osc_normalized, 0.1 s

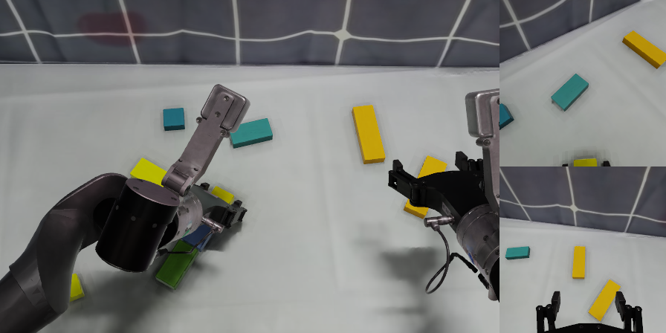R 462 -219 159, 79 14 -60, 16 -99 -2, 71. L 479 40 24, 49 -28 -83, -49 -87 0, 46. Camera 117 -6 852, 45 0 -90, 1 -100 0

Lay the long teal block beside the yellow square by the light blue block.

[0.000, 0.000, 0.000, 0.000, 0.000, 0.000, -1.00, 0.025, -0.014, 0.050, -0.015, 0.000, -0.096, -0.60]
